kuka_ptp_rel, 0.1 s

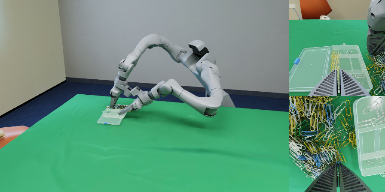R joints 77 5 -144 -72 39 -5 62, 623 -70 17, 28 -26 -93, 69 73 0, 3. L joints 18 59 28 -130 -96 53 35, 600 82 32, 71 -42 -56, -50 -86 0, 6. Camera 1015 1689 754, -32 -88 -34, -94 34 0

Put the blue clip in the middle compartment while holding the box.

R: PTP_REL {A1 -0.01, A2 0.04, A3 0.03, A4 0.08, A5 0.02, A6 0.02, A7 0.08}
R: GRIP(0.0)
L: PTP_REL {A1 0.68, A2 0.28, A3 -0.26, A4 -0.32, A5 0.72, A6 -0.65, A7 -0.62}
L: GRIP(0.0)
